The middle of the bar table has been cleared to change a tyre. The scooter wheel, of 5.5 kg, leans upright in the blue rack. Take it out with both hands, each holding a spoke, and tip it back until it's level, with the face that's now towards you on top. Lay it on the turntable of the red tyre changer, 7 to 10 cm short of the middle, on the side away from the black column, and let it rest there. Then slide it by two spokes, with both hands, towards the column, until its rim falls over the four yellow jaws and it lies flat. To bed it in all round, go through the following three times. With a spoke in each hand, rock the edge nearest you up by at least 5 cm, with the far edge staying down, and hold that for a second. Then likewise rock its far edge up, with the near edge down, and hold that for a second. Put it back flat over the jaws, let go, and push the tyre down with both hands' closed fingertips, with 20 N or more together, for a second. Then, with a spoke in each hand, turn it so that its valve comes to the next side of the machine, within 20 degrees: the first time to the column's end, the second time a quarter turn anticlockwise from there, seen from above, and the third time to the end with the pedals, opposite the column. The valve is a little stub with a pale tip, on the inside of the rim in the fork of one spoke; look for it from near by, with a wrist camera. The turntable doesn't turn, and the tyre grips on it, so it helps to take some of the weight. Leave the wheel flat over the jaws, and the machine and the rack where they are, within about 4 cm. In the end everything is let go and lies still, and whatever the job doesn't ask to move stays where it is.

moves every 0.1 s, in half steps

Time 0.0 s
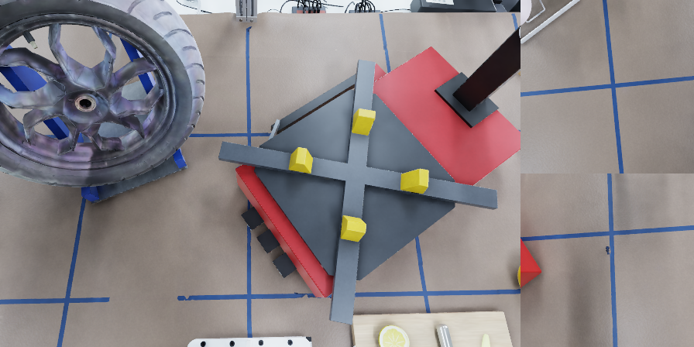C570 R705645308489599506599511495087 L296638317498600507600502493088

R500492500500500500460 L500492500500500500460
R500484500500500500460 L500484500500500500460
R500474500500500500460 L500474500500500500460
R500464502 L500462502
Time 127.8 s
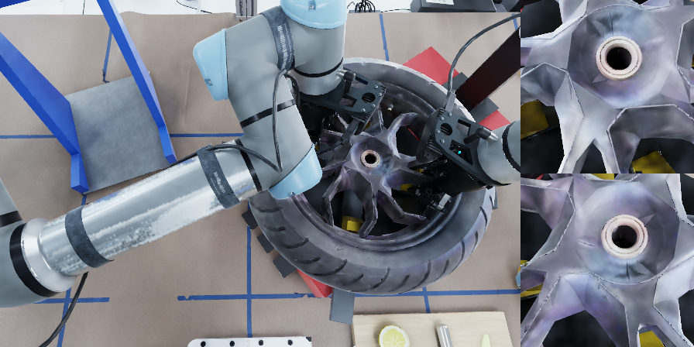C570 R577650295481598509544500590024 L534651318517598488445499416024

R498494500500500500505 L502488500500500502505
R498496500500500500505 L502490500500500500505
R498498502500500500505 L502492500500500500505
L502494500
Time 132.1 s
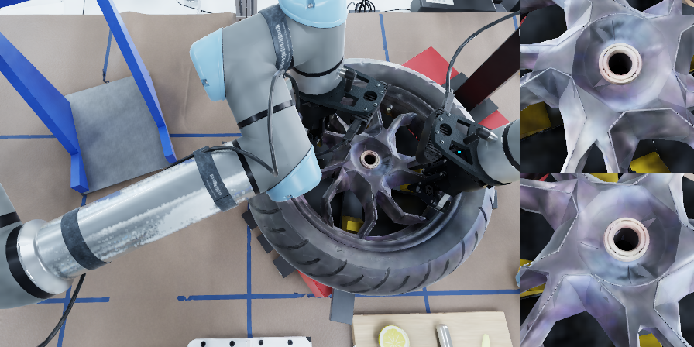C570 R577650295481598509542500591014 L534649318518598489447500415013

R498494500 L502492498
R496492502 L504490500
R496490502 L504488500
R496488502 L504486502
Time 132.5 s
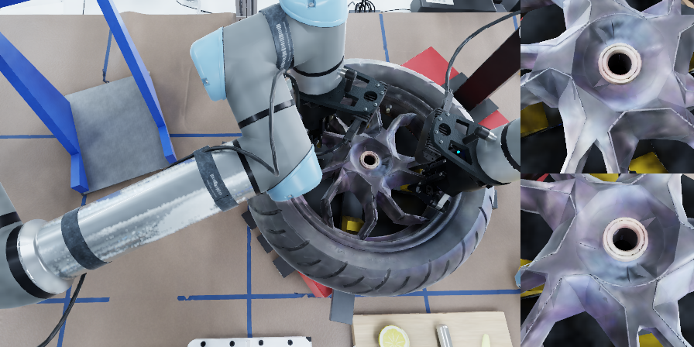C570 R577650295481598509542500591014 L533649317517598488447499415013

R498486502 L504482502
R498482502 L504480504
R496480502 L504478504
R496480504500500502490 L504478504500500500490
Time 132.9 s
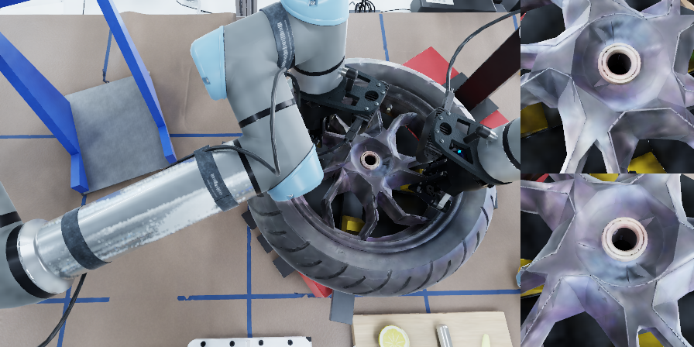C570 R577649295481598508542500591014 L533648317517598488447499415013

R496480504498500502490 L504476506
R496480504496500504490 L504476506498500502490
R496478504494500504490 L506476506496500502490
R498478506494500506490 L506476508494500502490
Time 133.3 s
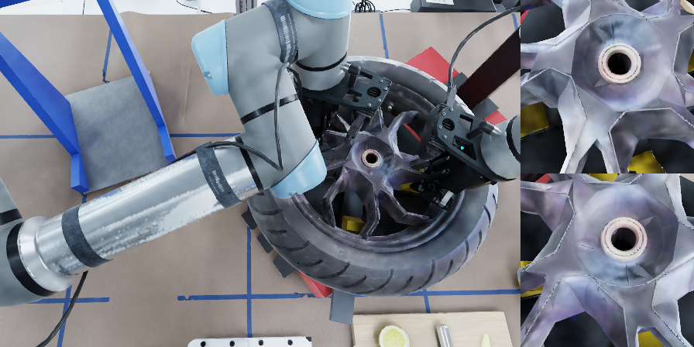C570 R577648295481598507543502590014 L533647317516598487447497415013

R498480506494498506490 L506478508492500502490
R498480508494498506490 L506478510492500502490
R498480508494498506490 L506476510492500502490
R498480510494500504490 L506476510494500504490
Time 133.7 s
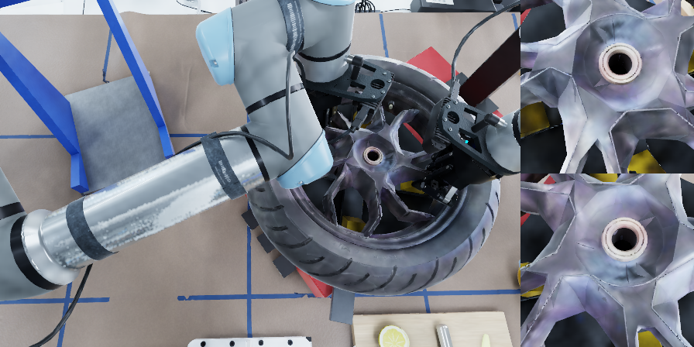C570 R577646296479598504542505590014 L534646318515598484447494415013

R498478510494500504490 L506476512494500504490
R498478510494500504490 L506476512494500502490
R498478510494500504490 L506476512494500502490
R498480510494500504490 L504476510494500502490
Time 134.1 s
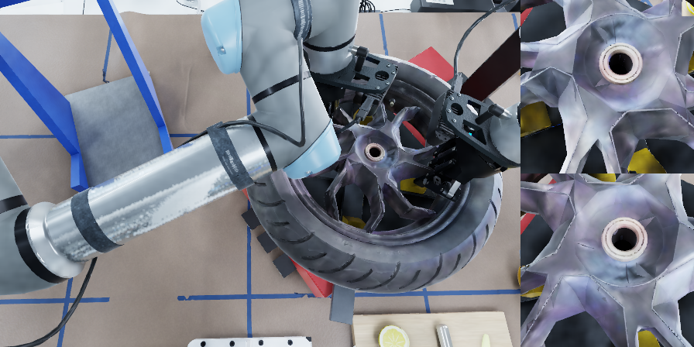C570 R577644296478597501542509590014 L534644319513597481448490415013

R498480510494500504490 L504478510494500502490
R498482510494500506490 L504478510494500502490
R498482510494500506490 L506480510494500502490
R498484508494500506490 L506480508494500502490
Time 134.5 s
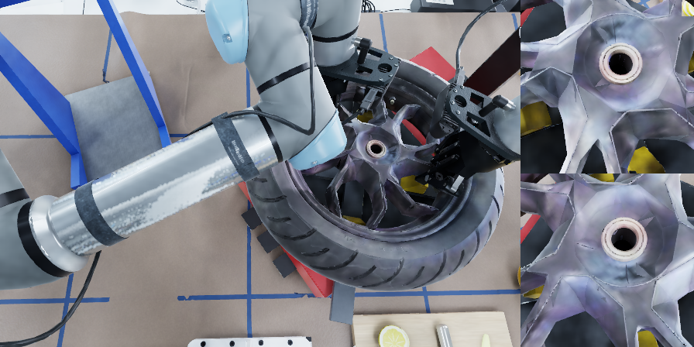C570 R578643297476597498542512590014 L534642319511597478448487416013

R498486506494500504490 L506482508
R496488506496500504490 L504484506494500502490
R496488504496498504490 L504486504
R496490504496498504490 L504488504494500502490
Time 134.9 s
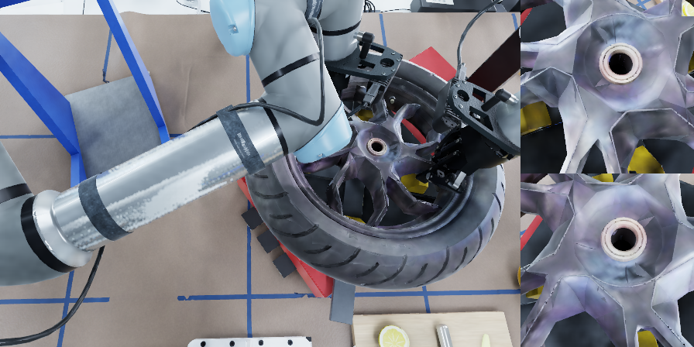C570 R578642298475597496542515589014 L534642320510597476448484416013

R496492504494498504490 L504488504494502502490
R496492502494500504490 L504490504494502502490
R496492502494500504490 L504490504
R496492502496500504490 L504490502494500502490
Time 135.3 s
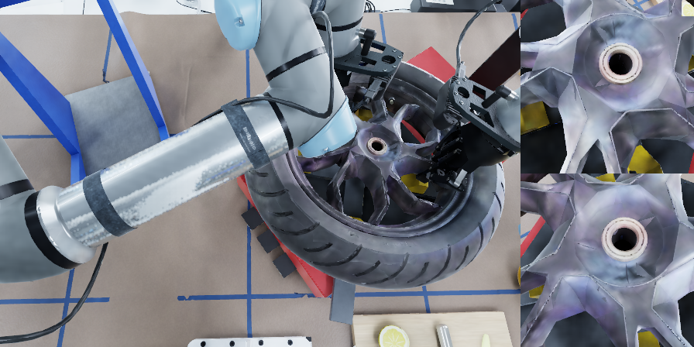C570 R577642297473596493542518589014 L534641320509596473448482417013

R498492504 L504490502
R498492504496500504490 L504490502
R498492504 L504490502
R496492504 L504490504498500500490
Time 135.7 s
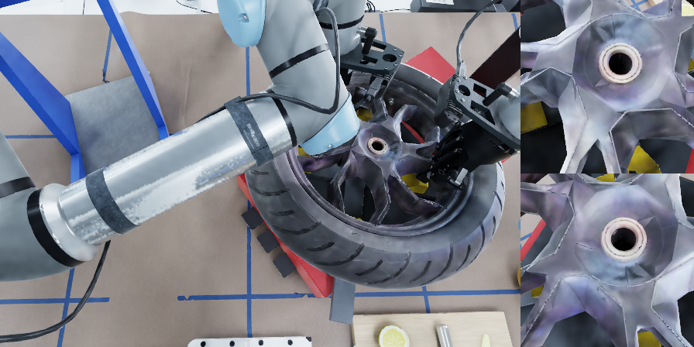C570 R578642297473596491542520589014 L534641320508596472449480417013

R496492504 L504490504
R496492504 L504490504
R496494502 L504490504
R496494502 L504490504
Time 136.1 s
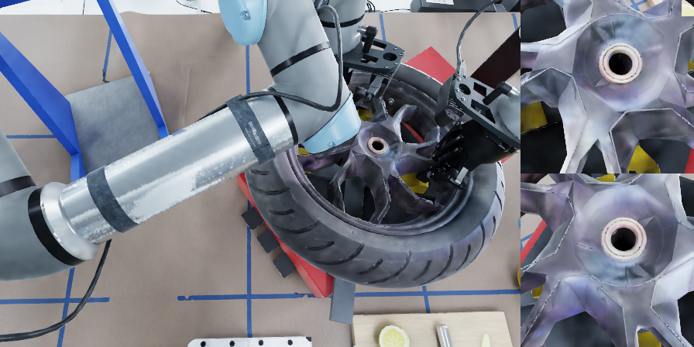C570 R578642298472596491542521588014 L534641320508595471449479417013

R496494502 L504490502
R496494502 L504492502
R496492502 L504492502
R496492502 L504494502
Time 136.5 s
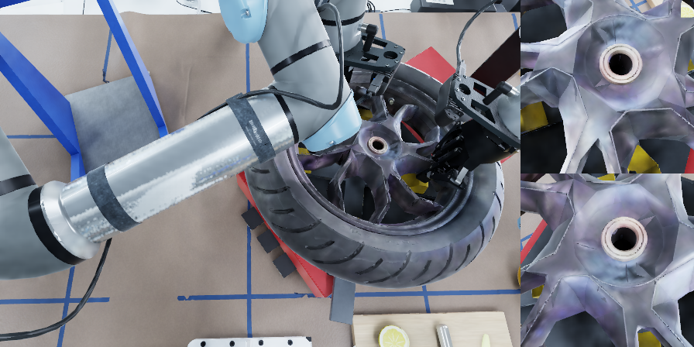C570 R578642298472596491542521588014 L534641320508595471449479417013

R496492502 L504494500
R496492502 L504496500
R496492502 L504496500
R496494502 L504496500
R496492502 L504496500
R496492502 L502496500
R496492502 L502496500
R496492502 L502496500
R496492502 L502496500
R496492502 L504496500
R496492502 L504496500
R496494504504500500490 L504496500504500498490
R496494504506500500490 L504496500506500496490
R496494504510500498490 L504496500508500494490
R496492502512498498490 L502498500510502494490
R496492500512498496490 L502502498510502494490
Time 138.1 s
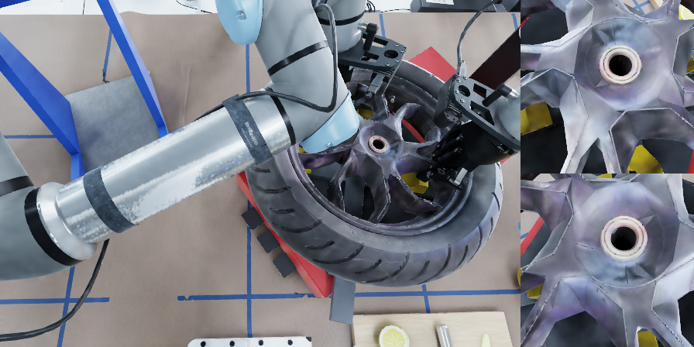C570 R578642298474596494542518589014 L534640320509596474448482416013

R496494500512498496490 L502504498510502494490
R494498500512498496490 L500508496510500494490
R494500498510500496490 L500512496510500494490
R494504498510500498490 L500516494510500494490
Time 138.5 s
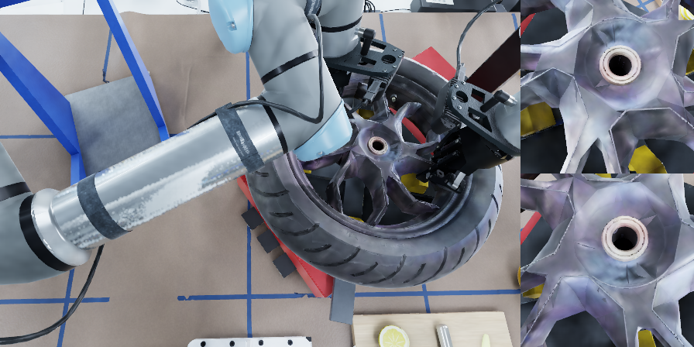C570 R578643298476597498542513590014 L534640320512597478448487416013

R492506496510500498490 L500518494510500494490
R492510496510498498490 L498520492510500496490
R492510496512498498490 L498520492510500496490
R492510494512498496490 L498520490510500496490
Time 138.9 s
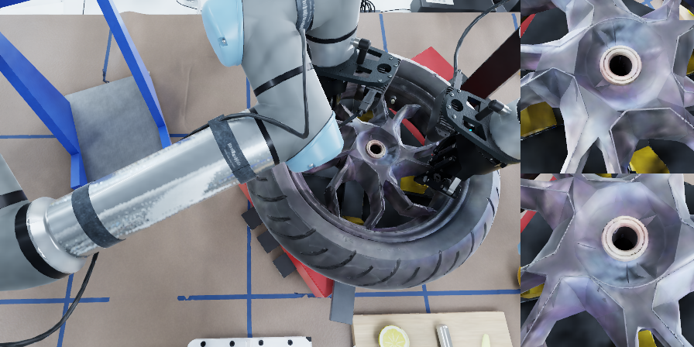C570 R578645297478598501543509590014 L534642320513597482448491415013

R490508494512498496490 L498518490510500494490
R490504492512500496490 L496516490510500494490
R490502492512500498490 L496512490510500494490
R490496492510500498490 L496508490510500494490
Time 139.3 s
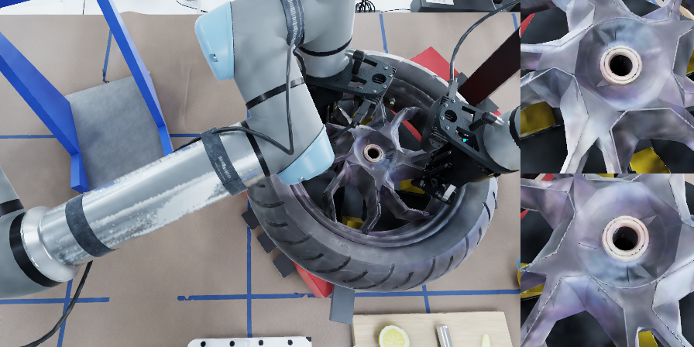C570 R577647296480598505543504590014 L534644319516598485448496415013

R490492492510498498490 L496504490510500494490
R490488492510498498490 L496498490510500494490
R490484492512498498490 L496494490512500494490
R490480492512500496490 L496490490512502494490
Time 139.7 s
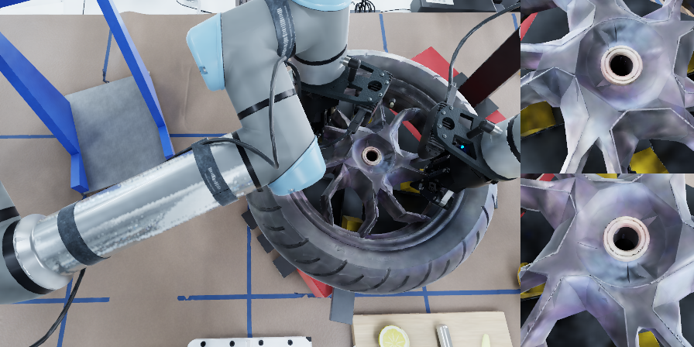C570 R576646295482598509542499591014 L533644318518598489448500415013

R492476494512500496490 L498486490512502494490
R492474494512500496490 L498484492510502494490
R492472496510500496490 L498484492510500496490
R492474496510500496490 L498484492510500496490
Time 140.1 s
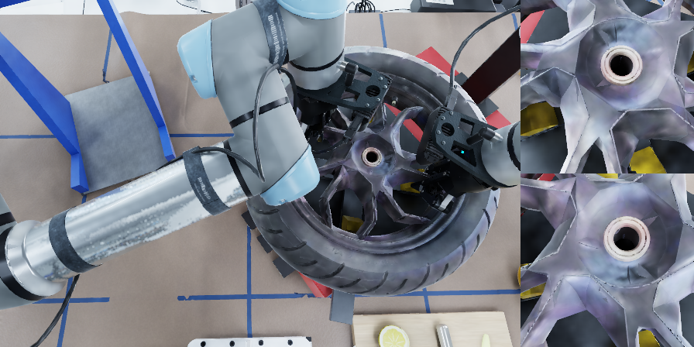C570 R576644295484598513542495590014 L533642317520598493447505415013

R494476496510498498490 L498484492510500496490
R494478498510498498490 L498488494510500494490
R494480500512498498490 L500490496510500494490
R494484500512500498490 L500494496510500494490
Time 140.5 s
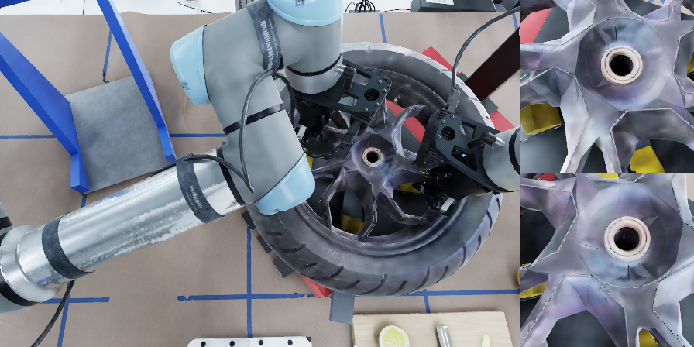C570 R576642294486598517542490590014 L532640317522598497448509415013

R494488502510500496490 L502496498510500494490
R496490502510500498490 L502498498510500494490
R496490502508500498490 L502500498508500496490
R496492502508500498490 L502500498508500496490
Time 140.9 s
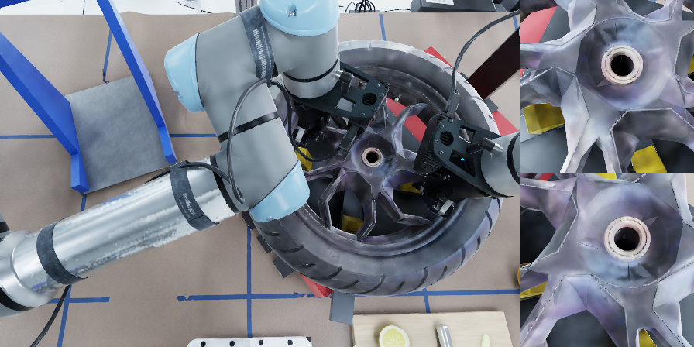C570 R576642294488597520542486590014 L532640317524597501448513416013

R496492502508500498490 L502500498508500496490
R496492502506500498490 L502500498506502496490
R496492502506500500490 L502500498506502496490
R500500500500500500490 L500500500500500500490
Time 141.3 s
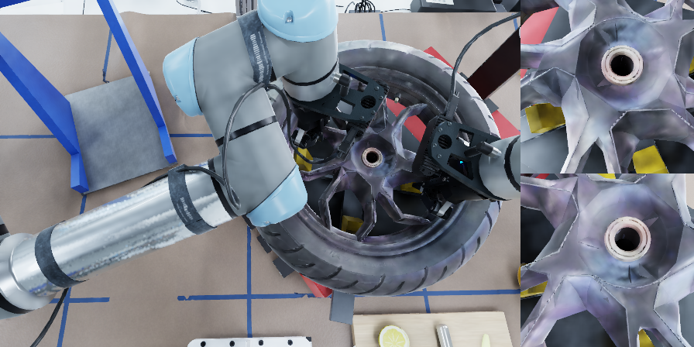C570 R576642294489597522542484589014 L532640317524597502448515416013

hold
hold
hold
hold
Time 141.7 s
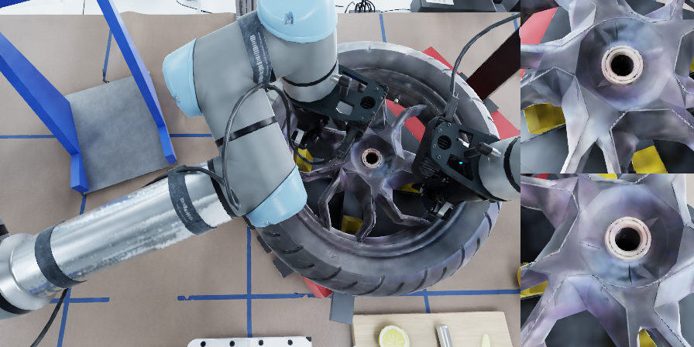C570 R576642294489597522542485589014 L532640316524597502448515416013

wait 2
R500498504
R500498504
R500498504
R500496502
R500496502
R500496502
R500496502
R500496502
R500496502
R500496502
R500496502
R500496502
R500496502
R500496502
R500496502 L500498502498500502490
R500496502498500502490
R500496502496500502490 L500498502496500502490
R500496502494500504490 L500498502494500502490
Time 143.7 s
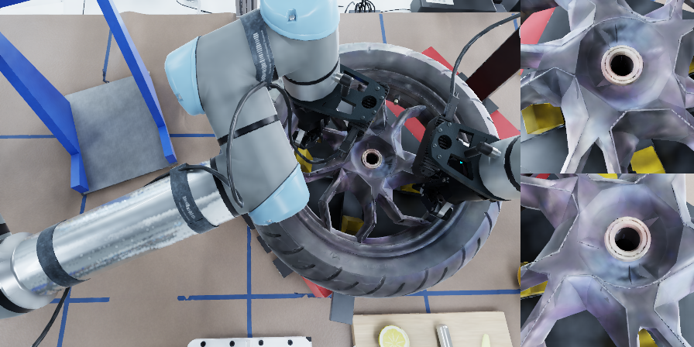C570 R576642294489597521542486590014 L532640316523597501448513416013

R500498504492500504490 L500496502494500502490
R498498504492500504490 L500496504494500504490
R498498504492500504490 L500498504494500502490
R498496504492500504490 L500500506494500502490
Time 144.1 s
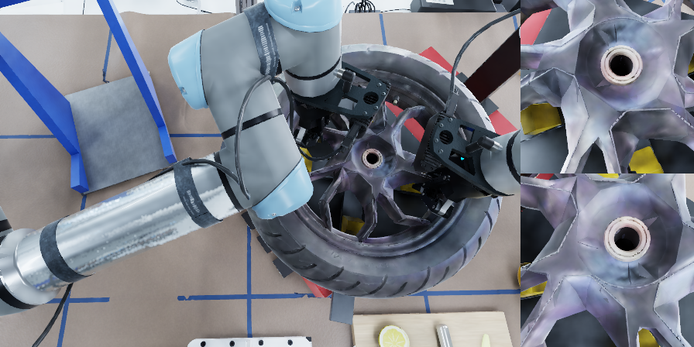C570 R576643294488598518542489590014 L532641316522598498448510415013

R500498504494500502490 L502502506492500502490
R500498504494500502490 L502504506492500502490
R502502506494500502490 L502506508492500502490
R502504508492500502490 L504508508494500500490
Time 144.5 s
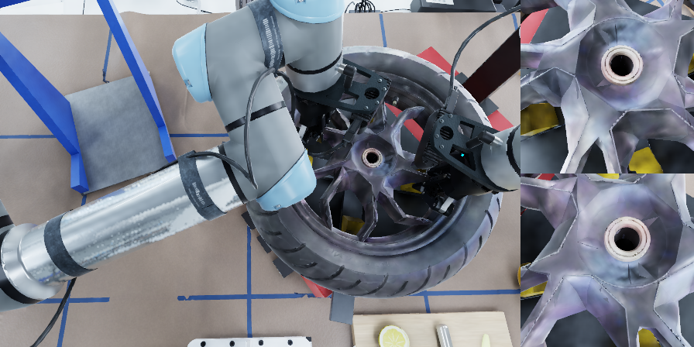C570 R576643294487598515542492590014 L532641317521598494448506415013

R502506510492500502490 L504510510494500500490
R502506510492500502490 L504510512494500500490
R504508510492500502490 L506510512494500500490
R504508510494500502490 L506510512
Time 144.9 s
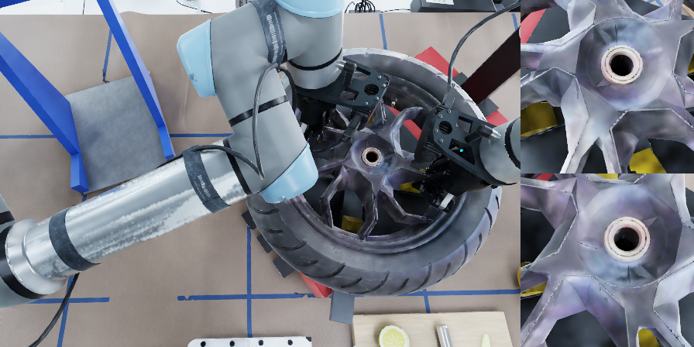C570 R576644295486598511542495590014 L533643317520598491448503415013

R502506508 L504508510
R502506508496500502490 L504508510496500500490
R502504508 L502508510
R500504508 L502506508
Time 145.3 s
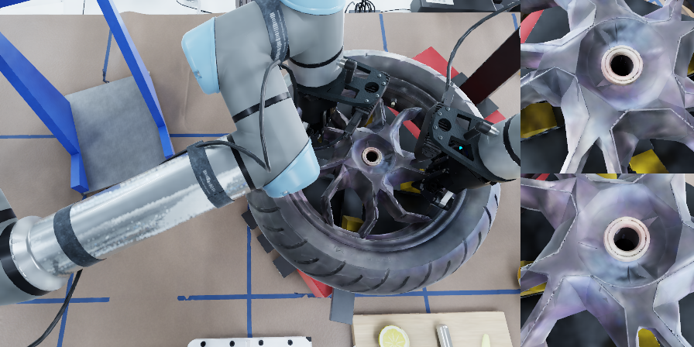C570 R577645295486599510543497590014 L533644318520597489448501415013

R500504508496500502490 L502506508498500500490
R500504506 L502506508
R500504506 L502506508
R500502506 L502504506
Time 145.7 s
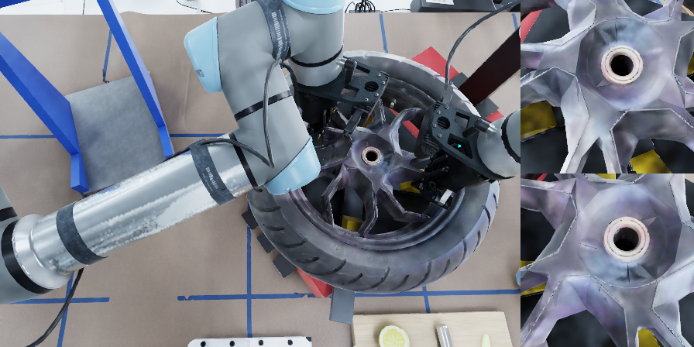C570 R577646296486599508543499590014 L534646318520597488448500415013

R500502504 L502504506498500500490
R500502504 L502504506
R498502504 L500504504
R498502504 L500504504
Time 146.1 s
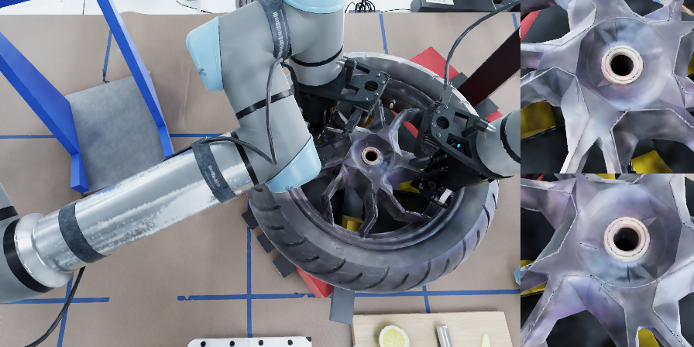C570 R577647296485599508543499590014 L534646319519597487448499415013

R498504502 L500504504
R498504502 L500504504
R498504502 L500504504
R498506502 L502504502
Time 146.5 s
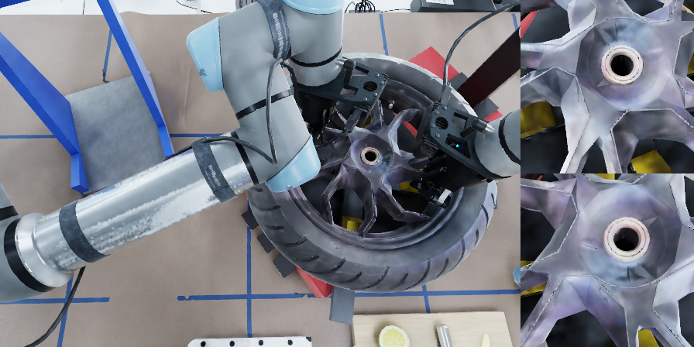C570 R577647296485599508543499590014 L534647319519597487448499415013

R500504502 L502504502
R500504502 L502504502
R500504500 L502504502
L502504500
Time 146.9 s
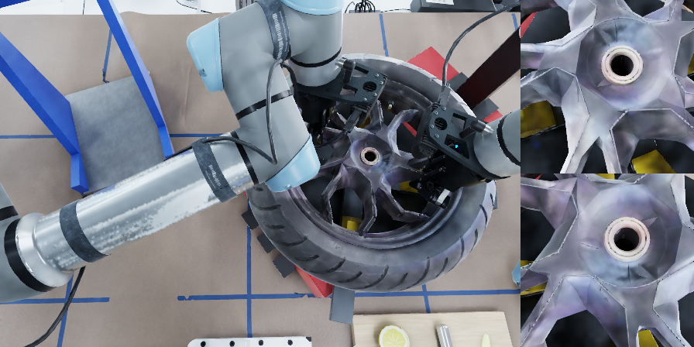C570 R577648296485599508543499590014 L534648319520597487448499415013

hold
hold
hold
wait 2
R498500502500500500516 L500504500502500500516
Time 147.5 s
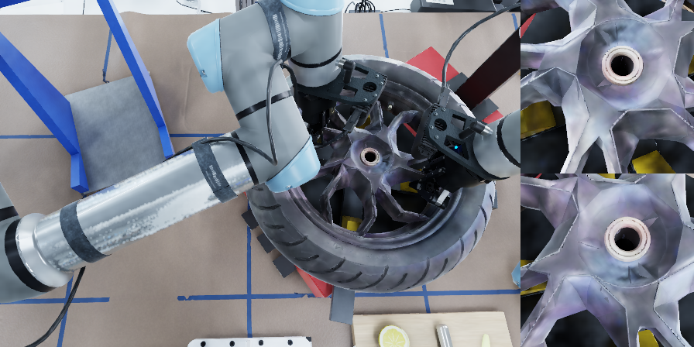C570 R577648296485599508543499590014 L534648319520597487448499415013

R500502502500500500516 L498506500502500500516
R500502500500500500516 L498506500502500500516
R500502500500500500516 L498508500500500498516
R500502500500500500511 L496510498500500500514
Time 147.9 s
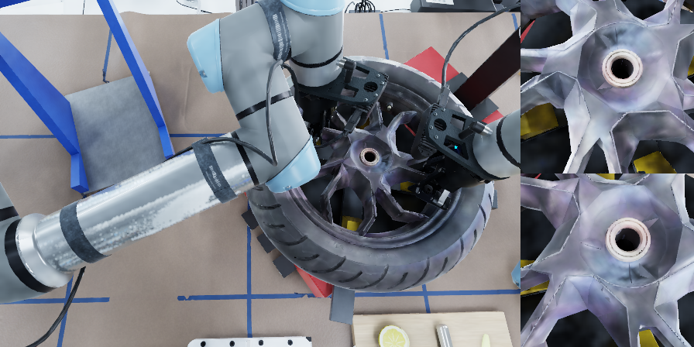C570 R577649296485599508543499590030 L534647319520597488447500415029

R500504500 L494514498
R502504500 L492516496
R502504500 L490518496
R504506500 L490518496
R504506500 L490520496
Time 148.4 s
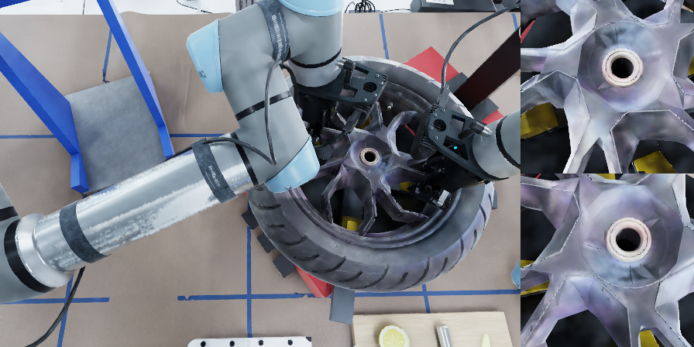C570 R577649296485599508542499591030 L534648319520597488447500415029

R504506500 L490518496
R502504500 L492518496
L494516494
L494514494
L494514494
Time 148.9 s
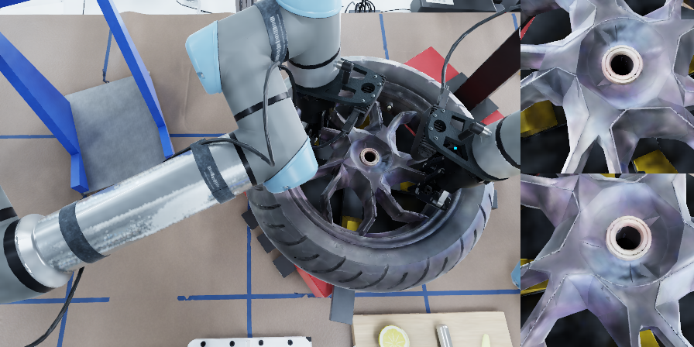C570 R577649296485599508542499591030 L534648319520597488448500415029

L494514494
L496512496
L496508496
L498506498
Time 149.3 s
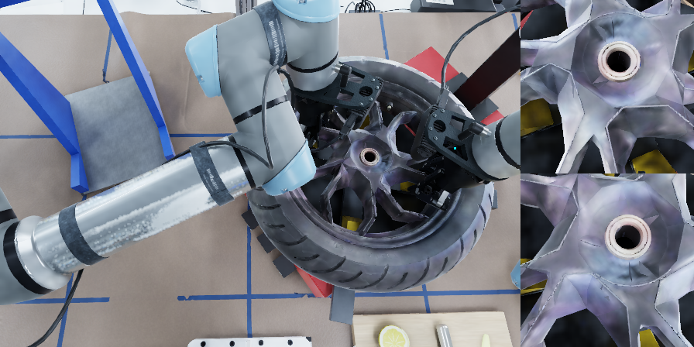C570 R577649296485599508543499590030 L533650319520597488448500415029

hold
hold
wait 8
R502490498 L498486502
R504480498 L496476504
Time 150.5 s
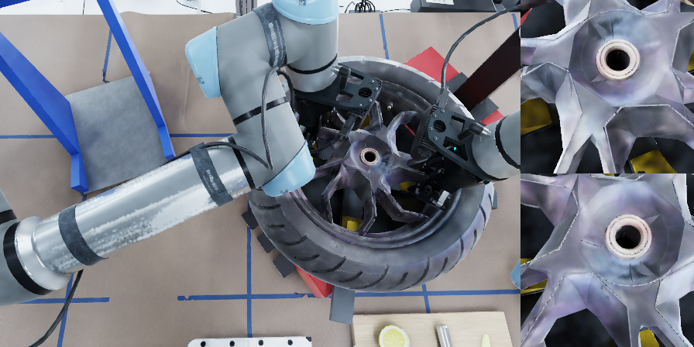C570 R577649296485599508543499590030 L533650319520597488448500415029

R506470498 L494468504
R506464496 L494460504
R506460496 L492458504
R506458496 L492456504
